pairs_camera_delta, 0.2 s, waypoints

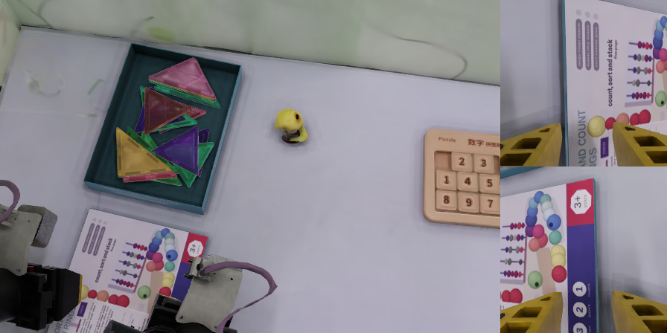R -78 176 765, -15 -21 97, 93 32 21, 33. L -235 143 775, 41 1 91, 91 7 -41, 35. Camera 817, 0 -35 -94

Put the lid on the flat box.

R: position x=-4 y=+3 z=+10 rotation rx=+0.5 ry=-1.0 rz=+0.4 grip=+1 | L: position x=-2 y=+0 z=+10 rotation rx=+0.7 ry=-0.6 rz=-0.1 grip=-1
